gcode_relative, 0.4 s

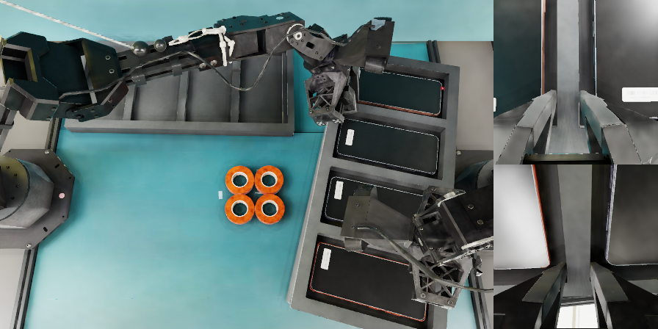R -113 -268 162, -11 -29 -95, 97 -26 -3, 16. L 150 -186 141, -19 -65 -73, -97 25 3, 16. Camera -136 5 694, 29 1 -96, 0 -100 -1

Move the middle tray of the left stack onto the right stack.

T1 G91 G1 X-1.2 Y-1.5 Z0.3 A0.1 B-0.1 C-0.9 S0.0
T2 G91 G1 X0.3 Y-4.3 Z-0.3 A0.0 B-0.1 C-1.0 S0.0
